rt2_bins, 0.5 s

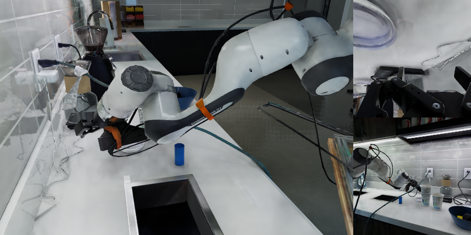R 835 310 62, 68 -33 -66, 49 87 7, 84. Camera 299 943 443, 35 -85 -39, -93 -38 0

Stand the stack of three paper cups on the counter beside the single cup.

0 76 152 184 130 145 176 1
